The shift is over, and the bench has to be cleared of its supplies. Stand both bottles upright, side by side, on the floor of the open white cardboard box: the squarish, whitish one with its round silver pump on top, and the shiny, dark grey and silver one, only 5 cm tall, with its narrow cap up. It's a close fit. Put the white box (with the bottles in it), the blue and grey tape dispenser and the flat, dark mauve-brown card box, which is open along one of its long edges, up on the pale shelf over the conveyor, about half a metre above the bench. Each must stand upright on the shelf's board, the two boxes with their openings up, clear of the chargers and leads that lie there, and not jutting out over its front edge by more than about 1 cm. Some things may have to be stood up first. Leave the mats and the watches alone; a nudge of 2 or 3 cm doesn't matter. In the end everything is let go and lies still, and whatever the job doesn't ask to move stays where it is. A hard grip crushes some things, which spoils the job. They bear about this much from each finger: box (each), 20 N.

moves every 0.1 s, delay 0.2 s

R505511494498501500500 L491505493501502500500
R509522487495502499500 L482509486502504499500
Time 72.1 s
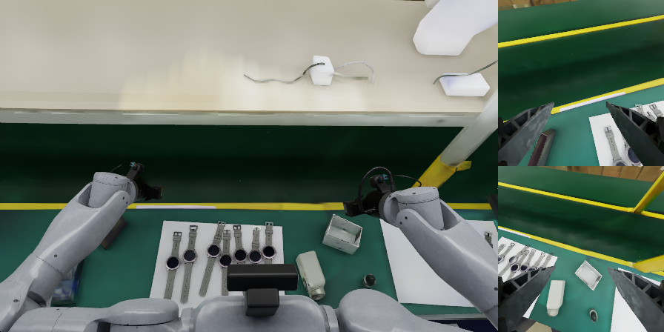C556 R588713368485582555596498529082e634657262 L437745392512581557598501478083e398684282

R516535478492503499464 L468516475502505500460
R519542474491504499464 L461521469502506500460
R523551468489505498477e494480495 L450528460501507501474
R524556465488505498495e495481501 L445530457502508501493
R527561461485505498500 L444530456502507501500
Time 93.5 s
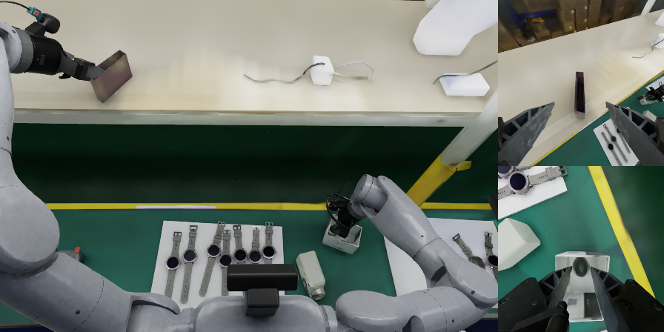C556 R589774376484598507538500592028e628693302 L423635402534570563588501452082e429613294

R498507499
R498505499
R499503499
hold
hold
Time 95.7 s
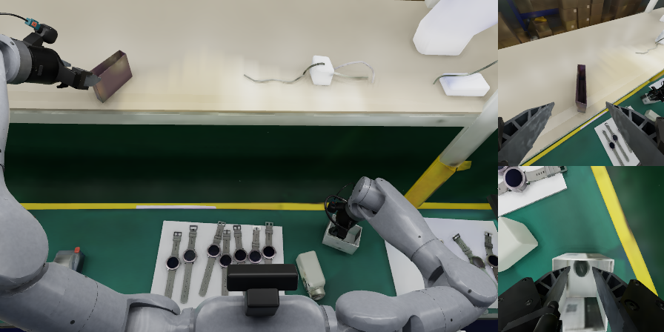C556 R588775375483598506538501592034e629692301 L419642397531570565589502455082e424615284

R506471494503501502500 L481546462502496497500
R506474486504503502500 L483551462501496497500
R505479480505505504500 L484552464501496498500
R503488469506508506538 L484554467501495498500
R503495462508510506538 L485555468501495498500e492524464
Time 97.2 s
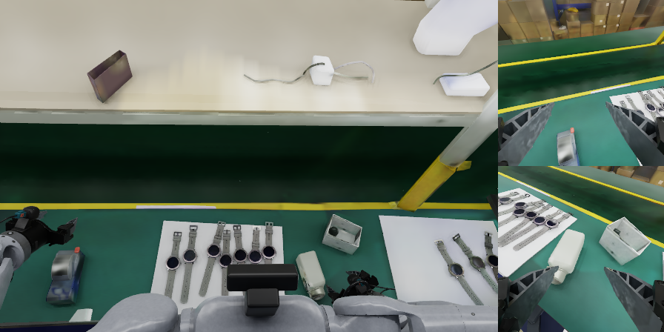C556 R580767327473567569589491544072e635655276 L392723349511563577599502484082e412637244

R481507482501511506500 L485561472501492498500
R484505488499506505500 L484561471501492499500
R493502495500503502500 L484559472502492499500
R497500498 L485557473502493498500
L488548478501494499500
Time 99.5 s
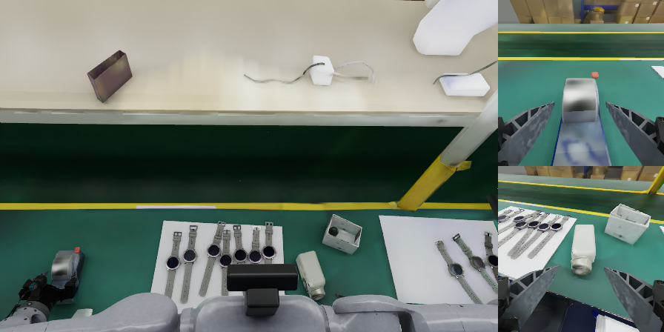C556 R572771318479564574596499528072e637670279 L377778335496558582600500505082e397665264

L501505507
L500502504
L500501502
hold
hold
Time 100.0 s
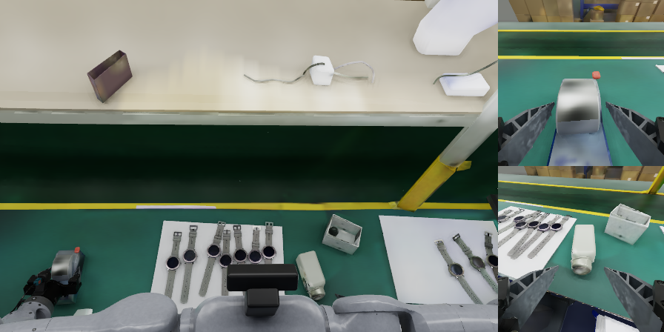C556 R572771318479564574596499528072e637670279 L377781338496558582600500505082e396668267

hold
L500499501501500500460
L500499501501500500460
L500500500500500500460
L500501499500500500460
L500501499500500500460
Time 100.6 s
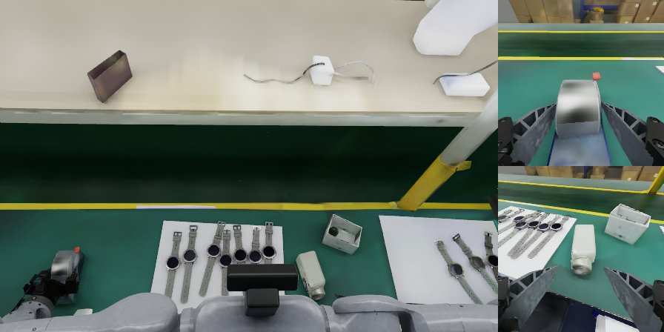C556 R572771318479564574596499528072e637670279 L377780339496557582600500505068e396668267

L500500499500500500460
L499494500
L499488500
L499476505499498501490
L499466511500495502490
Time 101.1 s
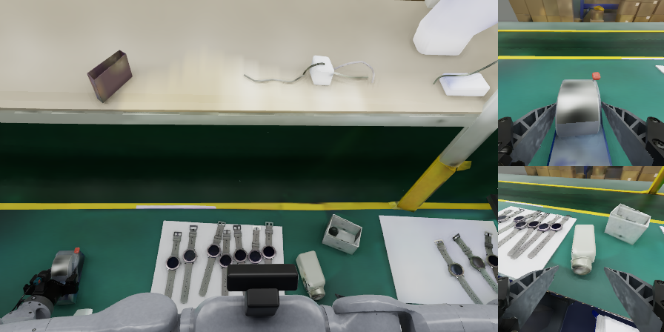C556 R572771318479564574596499528072e637670279 L377780338496559581600500505068e397666265

L499451520500492504490
L500444522498490505490
L501433528500488506490
L501429529499486507490
L502425528500487507490
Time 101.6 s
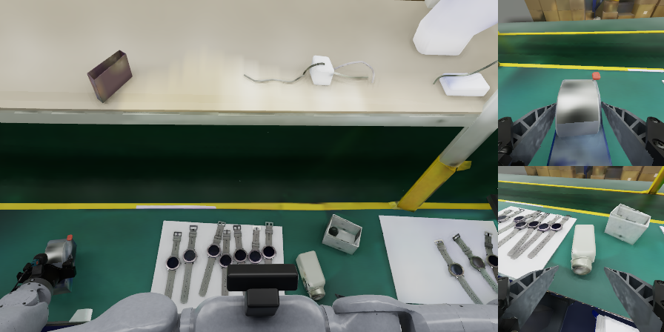C556 R572771318479564574596499528072e637670279 L376759344479564574597508521068e401654253

L503422526501489507490
L502422521501490506490
L502421520503491506490
L501421517504492506490
L501421515504493505490
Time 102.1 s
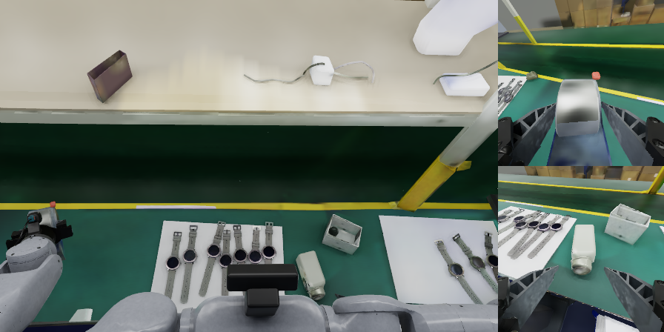C556 R572771318479564574596499528072e637670279 L376728352458565564590518541068e407647244

L500419515505494505490
L499420515505494505490
L499421515506495504490
L500421516506496504490
L500424517506495503490
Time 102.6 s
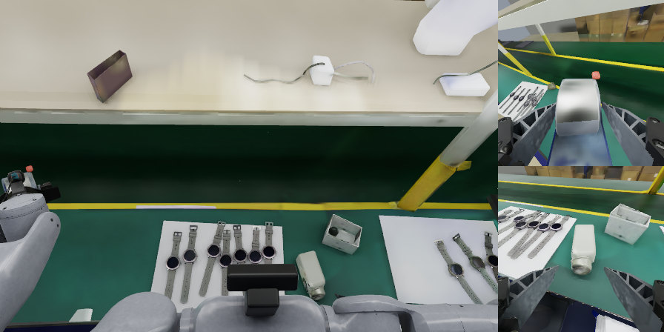C556 R572771318479564574596499528072e637670279 L376689359445560559582522554068e408645244

L501427520507496502490
L503433524507497500490
L503438525506497500490
L503446532506497499490
L504451538506498498490
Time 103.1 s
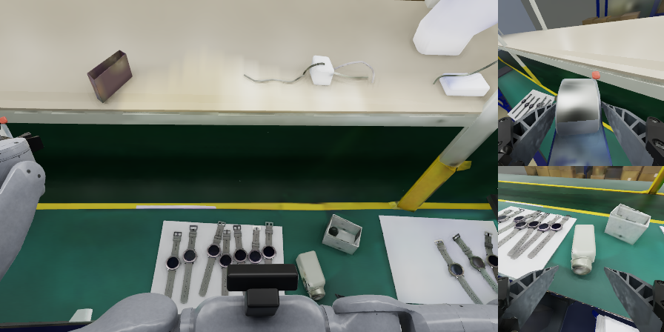C556 R572771318479564574596499528072e637670279 L377656368440554559577518561068e406640256

L505462547504498497490
L505466553504497496490
L506479561503497496490
L506488565503498496490
L507500564501499496490
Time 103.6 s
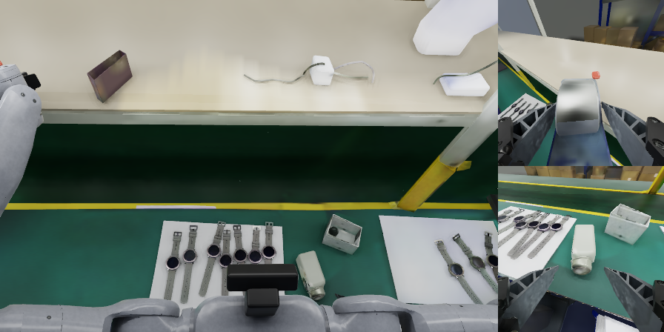C556 R572771318479564574596499528072e637670279 L379639389442554561576508565068e412626274

L506506560501498496490
L505511549501499497490
L504513538501499499490e511512539
L503511523e503512523
L504510514501500499490
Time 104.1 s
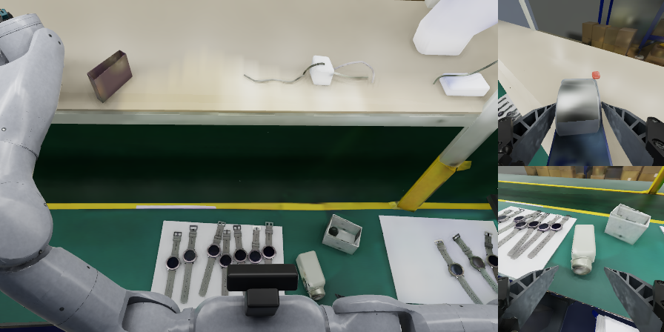C556 R572771318479564574596499528072e637670279 L380642417445558561575501567068e423621301

L501504506
L500500502
L500497501
L501496501
L501494501
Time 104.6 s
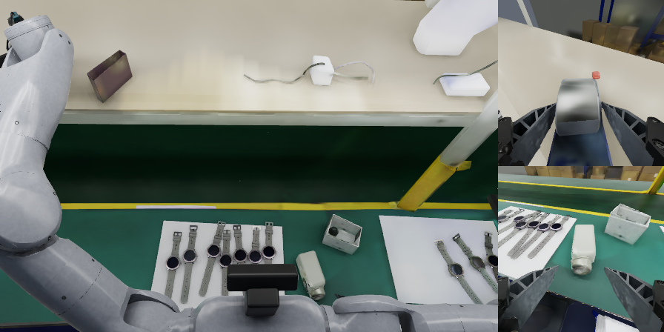C556 R572771318479564574596499528072e637670279 L381648422446559560574500567068e423624306

L501494501
L501494501
L501494501
L501496501
L501497501
L501498501
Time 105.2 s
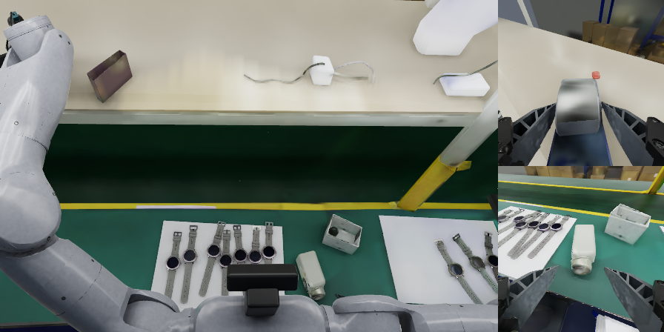C556 R572771318479564574596499528072e637670279 L381647422445558561574500567068e423624306

hold
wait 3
L500502501
L501503501
L501506501
L501508501
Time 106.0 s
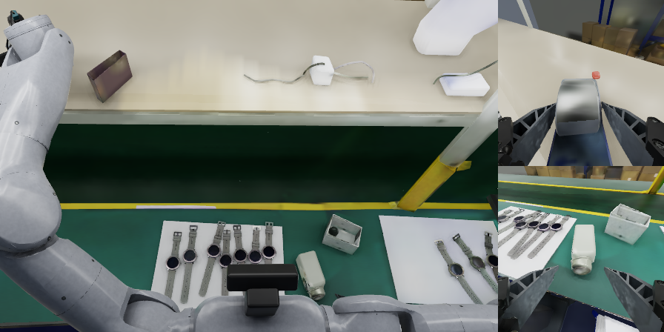C556 R572771318479564574596499528072e637670279 L381646422445557561574500567068e423624306

L499509500
L498509499
L498509499e493507500
L499509499e493507500
L501510500
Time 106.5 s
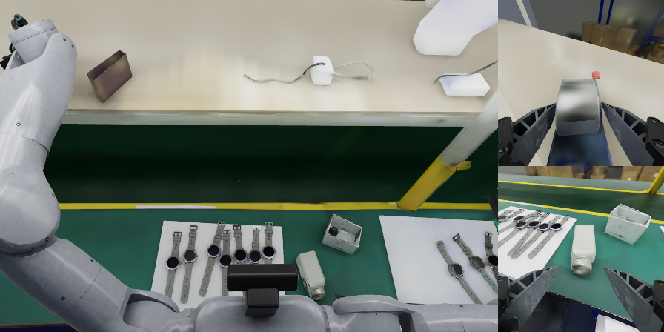C556 R572771318479564574596499528072e637670279 L381649422445557561574500567068e422625306

L500510500
L499509499
L500511499
L500500500500500500490
hold
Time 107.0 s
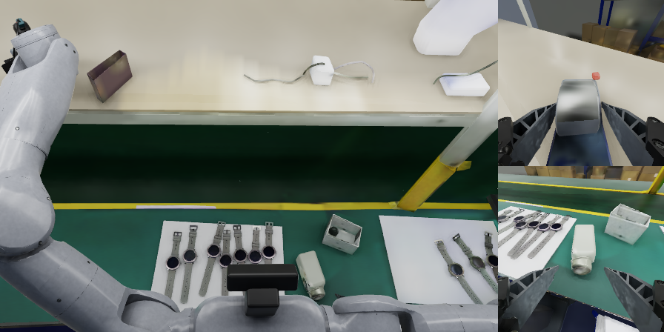C556 R572771318479564574596499528072e637670279 L381650423445556562574499567068e421626305

hold
L500502500
L500502500
L500502500500500500516
L500502500500500500516
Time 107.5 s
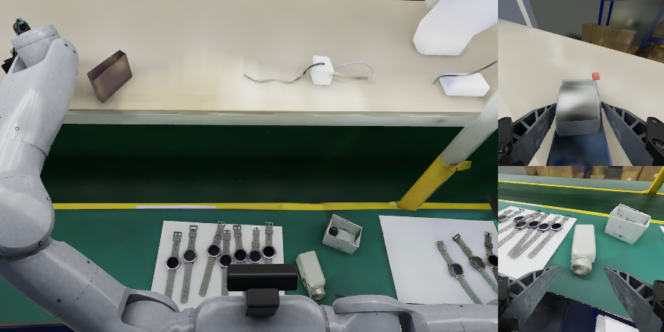C556 R572771318479564574596499528072e637670279 L381650423445556562574499567068e421626305

L500502500500500500514
L500503500
L500503500
L500502499
L500502499
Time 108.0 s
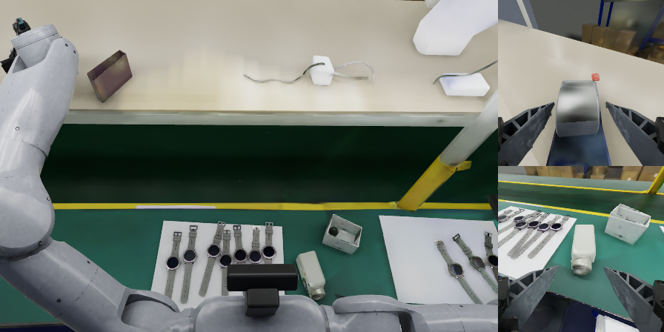C556 R572771318479564574596499528072e637671279 L381650423445556562574499567082e421626305

hold
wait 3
R500508502 L502497497
R499515504 L505494494
R498521508 L509489490
R497524511500500501500 L512486487
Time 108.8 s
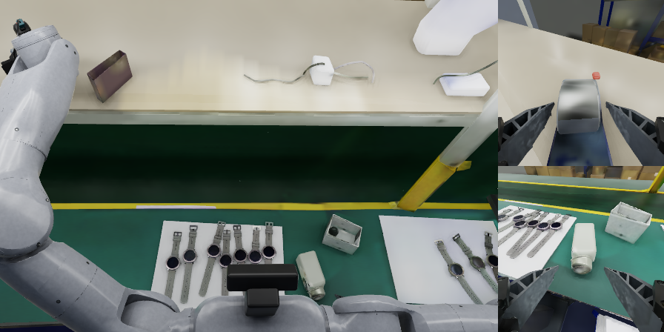C556 R572774319479564574596500527072e636673279 L382649422445556562574500567082e420625304

R496521513 L516480483
R495516514 L519477480
R495513514 L519475480
R496511514 L518476481
R498508511 L514482487e495501493
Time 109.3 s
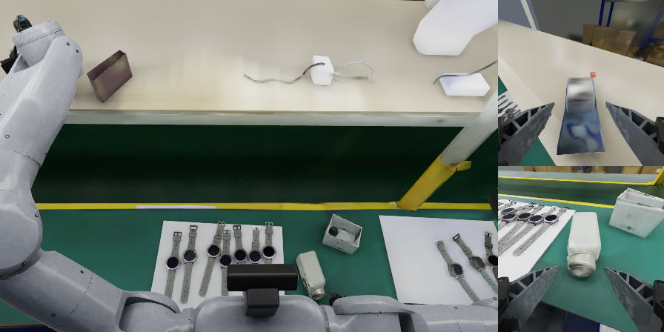C556 R571782323479564574596501527072e636682281 L389642414444556561574500567082e420622298

R498505508 L510487492e494504497
R499503504 L506496498
R500501502 L503499500
hold
hold
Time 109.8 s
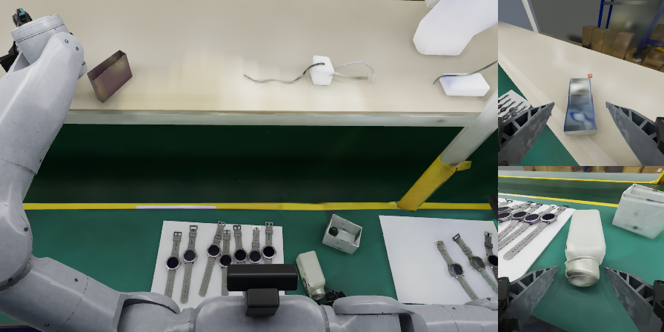C556 R570785327479564574596501527072e635685282 L393635409445556562574499567082e419622295

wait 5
R500500500500500500460
R500500500500500500460
R500500500500500500460
R500500500500500500460
R500500500500500500460
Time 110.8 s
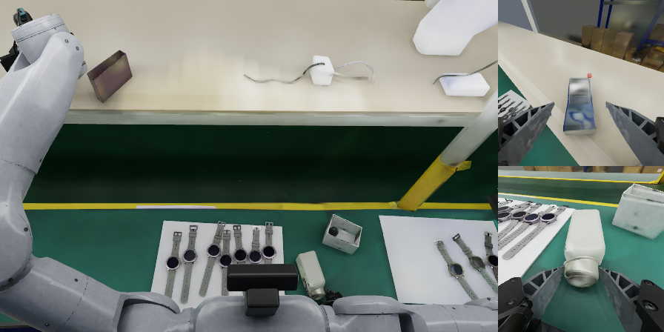C556 R570785327479564574596501527052e635685282 L394635409445556562574499567082e419622295

R500500500500500500460
R500494500
R500487500
R501479501
R501475502
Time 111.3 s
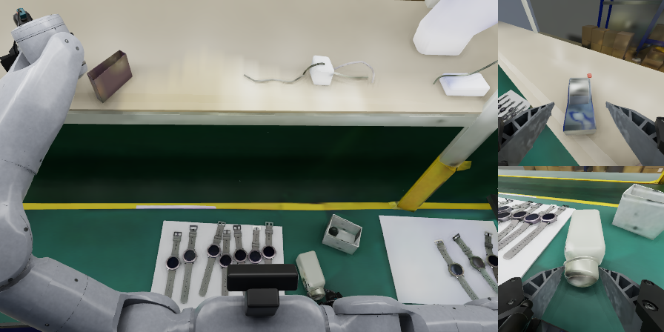C556 R570784327479564573596501527052e635683282 L394635409445556562574499567082e419622295

R501479502
R501485501
R500492501
R500496501
R500498501
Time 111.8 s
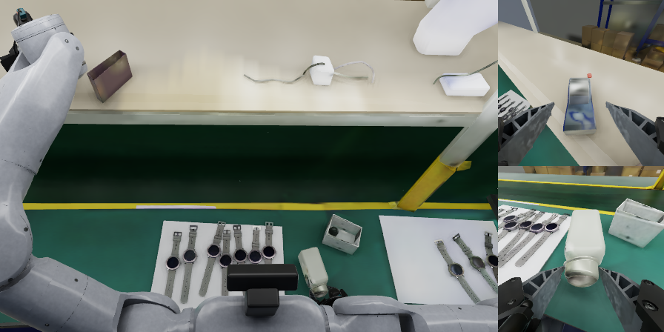C556 R570776327479565573596501527052e636677281 L394635409445556562574499567082e419622295

R500498501
R499497501
R499497501
R500498501
hold
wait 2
